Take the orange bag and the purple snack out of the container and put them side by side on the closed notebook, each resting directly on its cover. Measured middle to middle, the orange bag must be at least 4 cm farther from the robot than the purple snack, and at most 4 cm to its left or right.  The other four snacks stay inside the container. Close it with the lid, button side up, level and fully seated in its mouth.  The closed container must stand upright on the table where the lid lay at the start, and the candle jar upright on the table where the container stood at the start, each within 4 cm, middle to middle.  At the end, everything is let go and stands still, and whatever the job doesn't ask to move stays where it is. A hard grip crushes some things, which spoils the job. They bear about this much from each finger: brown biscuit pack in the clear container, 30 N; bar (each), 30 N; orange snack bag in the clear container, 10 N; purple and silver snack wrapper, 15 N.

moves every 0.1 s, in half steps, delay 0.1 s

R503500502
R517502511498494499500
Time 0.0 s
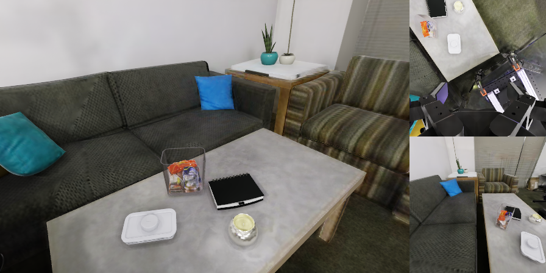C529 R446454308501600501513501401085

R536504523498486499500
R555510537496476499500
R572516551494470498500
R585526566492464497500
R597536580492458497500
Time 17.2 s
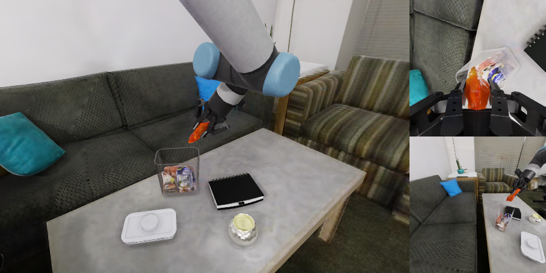C529 R495584410450582528565557450029

R621606520506552495500
R629618514510558497500
R626620504513560500500
R617612492513558503500
R599602483515554504500
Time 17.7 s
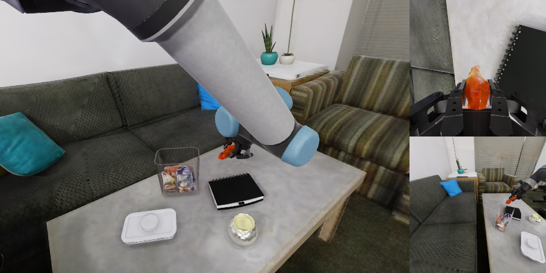C529 R522608413468580550541560431029

R578586477514546505500
R556566477512536504500
R535538484508522503500
R515518491504508501500
R504504498
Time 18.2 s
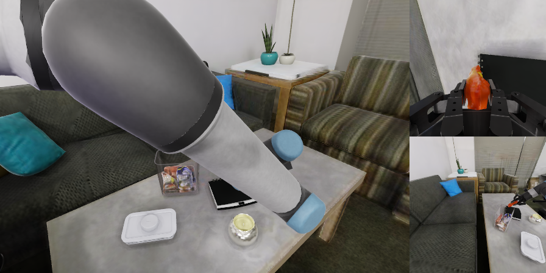C529 R536624409483574565518567428029

hold
hold
hold
hold
R501502498500500500523
R501502498500500500523
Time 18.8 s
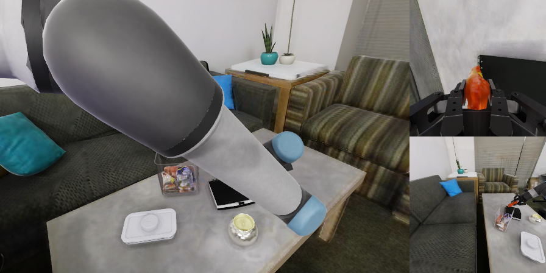C529 R536624409483574565519567428029

R500500500500500500523
R500500500500500500512
hold
hold
hold
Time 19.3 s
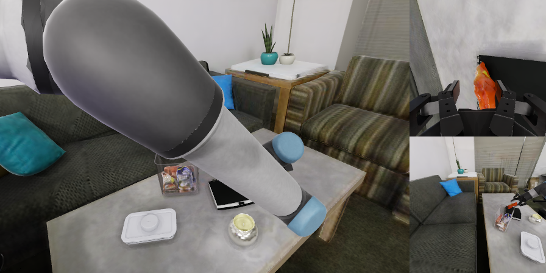C529 R536624409483574565519567428052

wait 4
R501510496
R503520490
R504528485
R503530482
R502530484
R504520478500500500517
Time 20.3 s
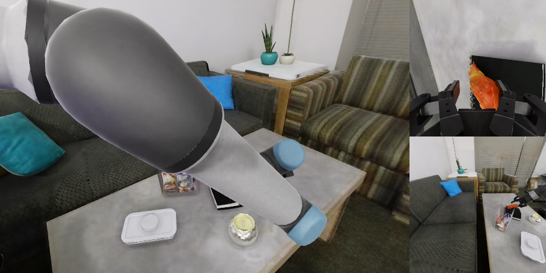C529 R537629407483574565519567428052

R507510475500500500517
R508502471500502500517
R511496476500502500505
R509494482
R511484483
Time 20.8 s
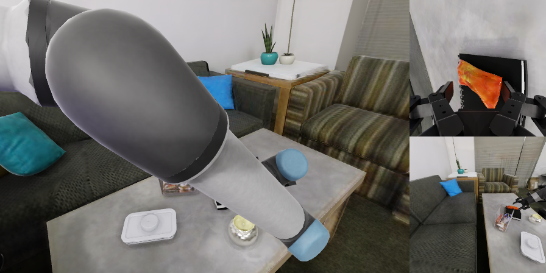C529 R537631401483574565518567428069

R511474483
R513466480
R513466480
R513466480
R513468480
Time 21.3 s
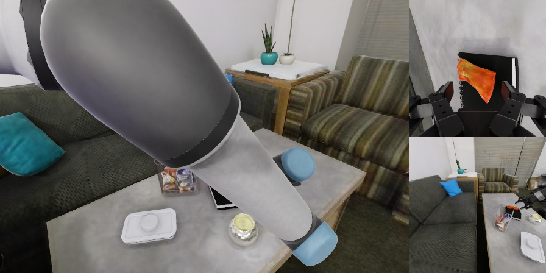C529 R538627396483574565518567428069

R511476489
R508484496
R508490503
R506490502
R508490503
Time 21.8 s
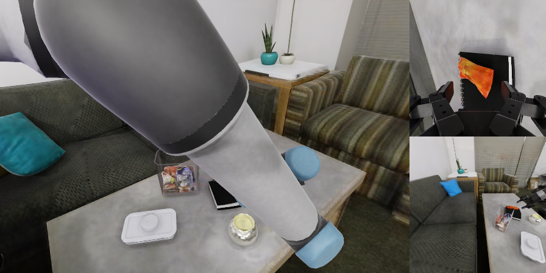C529 R539625395483574565518567428069

R504492501
R504494501
hold
hold
hold
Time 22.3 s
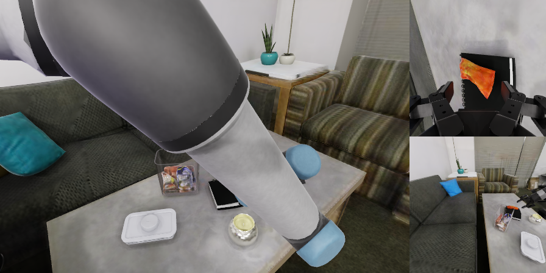C529 R540624395483574565518567428069

R494494505496494495500
R475482516488482486500
R445464528478464473500
R413446534469446461500
R394428529464434455500
R384420519462428455500
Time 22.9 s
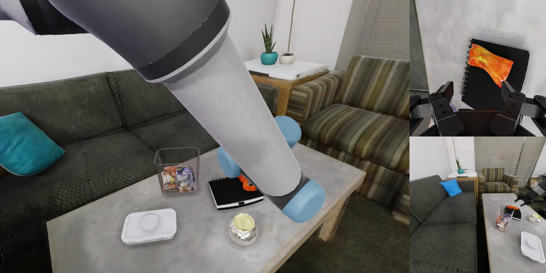C529 R527615400484587546552547429069

R389418505463430459500
R406428498469442468500
R436450494479460478500
R471476498490482490500
R491496498497494498500
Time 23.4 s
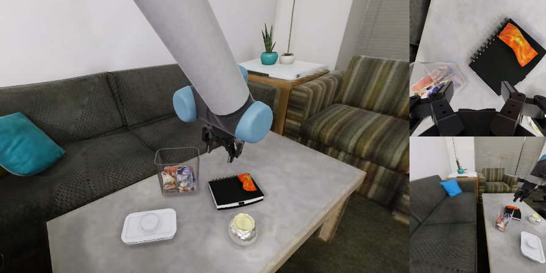C529 R509601400492597522584519449069

hold
hold
hold
R489504501497496498500
R465510506490482487500
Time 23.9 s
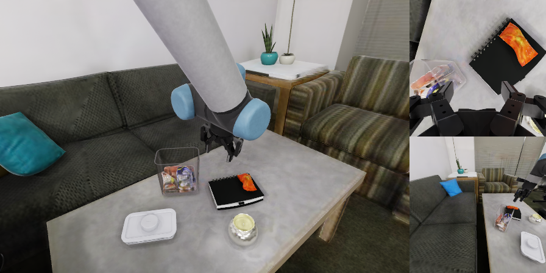C529 R509601400492597521585518450069

R433514514478464476500
R408514517470448464500
R396508520466440459500
R394498516466438456500
R402488515466444459500
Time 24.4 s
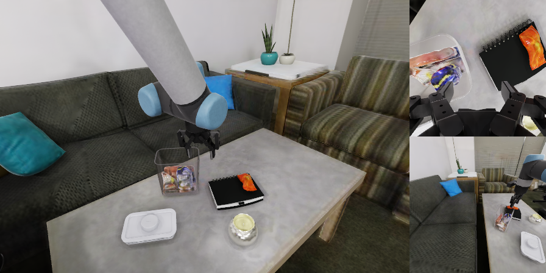C529 R492604403511599503597490480069

R420482509471454465500
R447486507482470478500
R475492503493486489500
R493498502
hold
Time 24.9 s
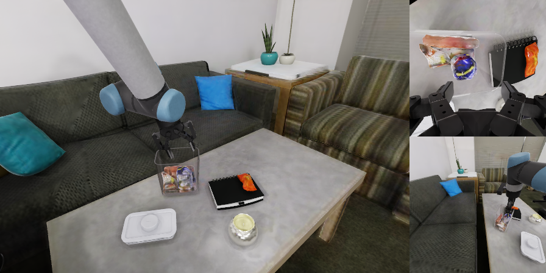C529 R479601405531595493595470509069

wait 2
R500510500500498500500
R502522501503498500500
R500534503503496500500
R500538500504498501500
R498542499503496500500
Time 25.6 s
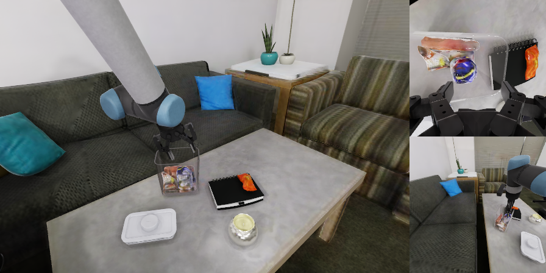C529 R479604406532595495594469510069

R500542497
R498532499502498501500
R500532497
R498536496
R499544494
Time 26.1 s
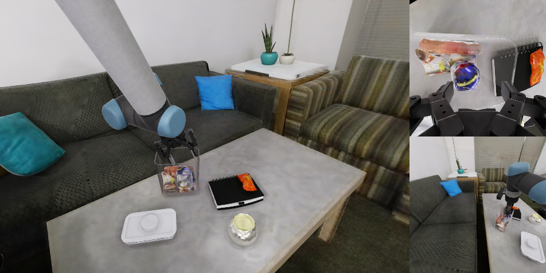C529 R479610406532595498594469511069

R498542496
R498542496
R498542496
R498542496
R498538496
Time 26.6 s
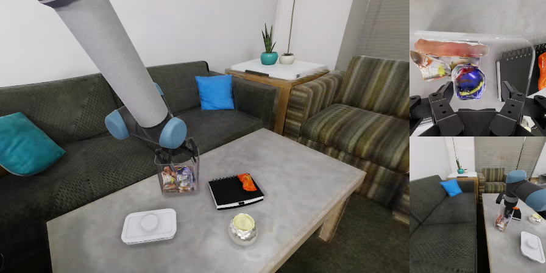C529 R479618406532595498594469511069

R498530496
R496528495
R496528495
R496530495
R498528496
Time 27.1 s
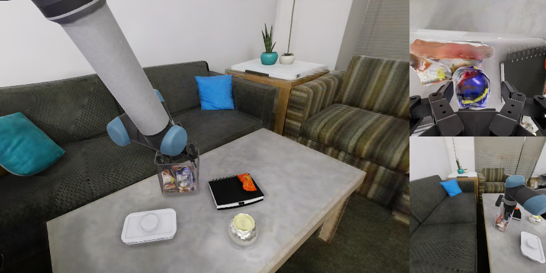C529 R479623406532595498594469511069

R498522496
R498518496
R496514495
R496512495
R496512495
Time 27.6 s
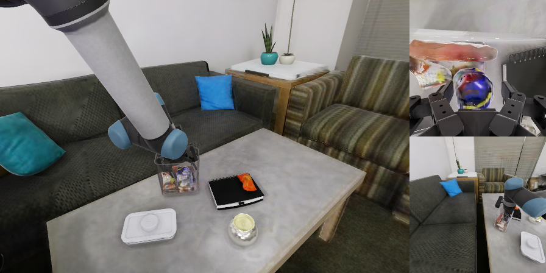C529 R479625406532595498594469511069

R498512493499500502485
R496510495500500500485
R498506496500500500486
R500504497
R500504497
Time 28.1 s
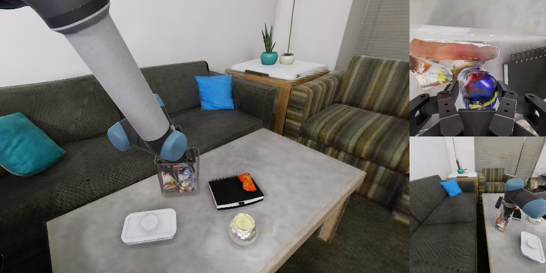C529 R479626406532595498594469511054

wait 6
R500496500
R499492502
R500480503
R501468506
R501460508
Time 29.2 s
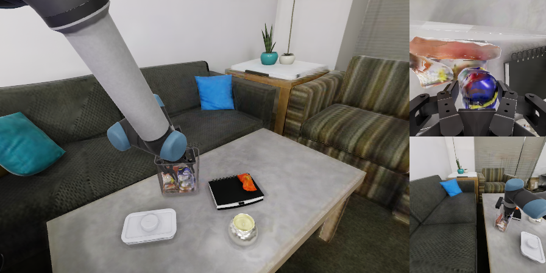C529 R478625405531595497595469511054

R503464510
R504474508
R502482507
R502486507
R504486508
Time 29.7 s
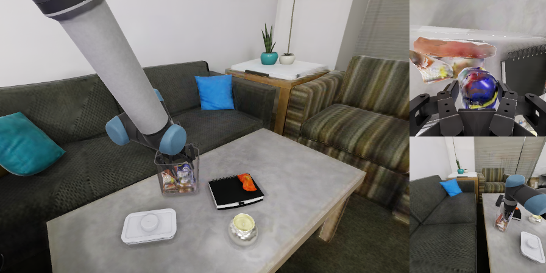C529 R478622405531595497595470511054

R504486508
R504486508
R504490505
R500496503
hold
hold
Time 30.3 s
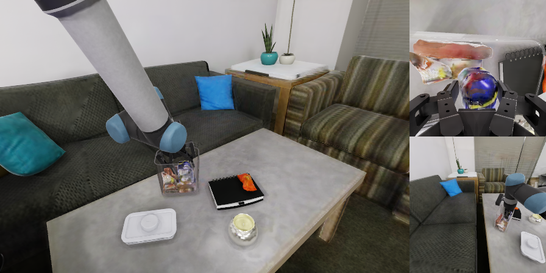C529 R479620406531595498594469511054

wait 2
R505476506
R511412521500502500500
R519332535500504500500
R517270536500506500500
R510254526
R501280511500506500500
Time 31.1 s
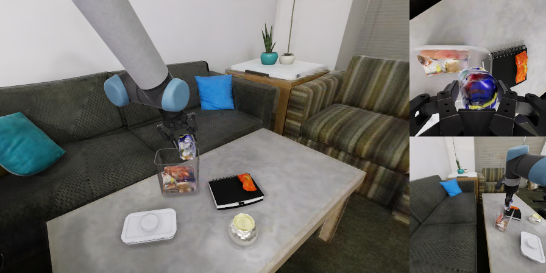C529 R482584412531595497595469508054

R498350503
R497428500
R498484499
hold
hold
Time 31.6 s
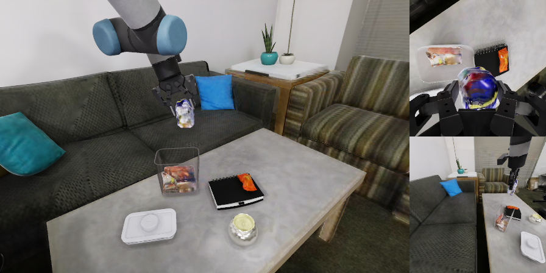C529 R481565413531595496595469507054

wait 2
R521524499
R573588491500498500500
R636672471500496500500
R675740441499494502500
R619672451
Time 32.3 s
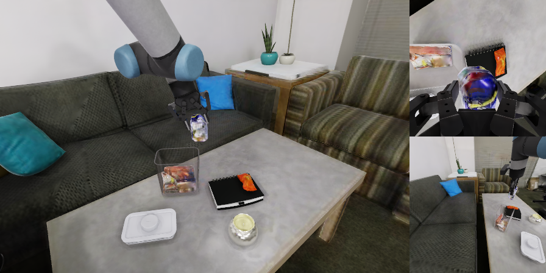C529 R497583410532595497595469508054

R604676434499496502500
R589664427
R588670422500496500500
R537582458
R508528486
